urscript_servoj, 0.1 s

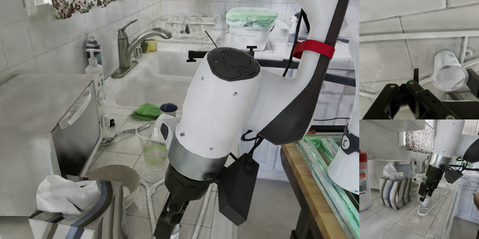R joints 9 15 18 -137 -44 155 84, 481 229 236, 25 -12 -96, 34 94 -3, 69. Camera 453 636 673, 2 -89 -46, -100 -2 0
servoj([0.1485, 0.2612, 0.3107, -2.3824, -0.7640, 2.7139, 1.4639])
rq_move(61)

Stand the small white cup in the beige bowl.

servoj([0.1625, 0.3063, 0.2902, -2.3586, -0.8077, 2.7517, 1.5069])
rq_move(63)
